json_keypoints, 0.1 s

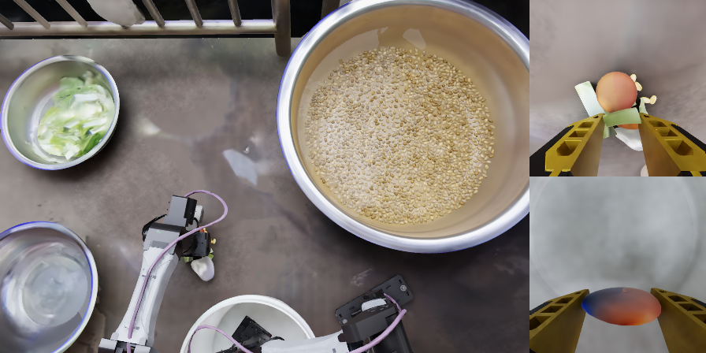R 65 -17 56, 1 2 -100, 90 43 2, 78. L 361 34 33, -1 -1 -100, -50 -87 1, 41. Camera 192 -170 1083, 23 -5 -97, -47 -88 -7
{"right": {"points": [64.4, -19.4, 176.4, 21.1, -37.6, 55.6, 109.6, 4.6, 57.3]}, "left": {"points": [362.6, 34.7, 153.3, 345.8, 7.3, 33.7, 376.1, 60.1, 32.8]}}

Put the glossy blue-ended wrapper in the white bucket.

{"right": {"points": [61.2, -20.9, 171.5, 18.9, -40.6, 51.4, 103.3, 0.7, 51.7]}, "left": {"points": [363.7, 36.0, 154.8, 348.8, 11.6, 35.0, 376.7, 60.0, 34.6]}}
